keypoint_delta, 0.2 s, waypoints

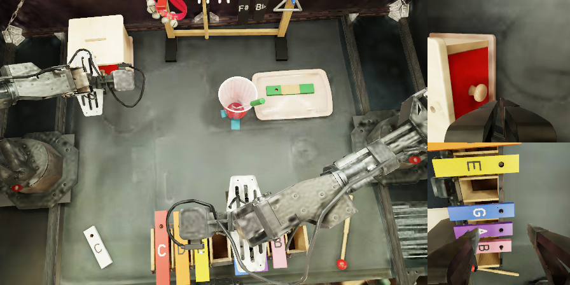R 36 627 22, -16 99 -1, -6 0 100, 59. L -315 775 391, -3 90 43, 10 43 -90, 2. Camera 854, -1 96 28, 100 1 0

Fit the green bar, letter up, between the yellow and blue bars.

R517501529502501496500501505 L497502493499503494498500502
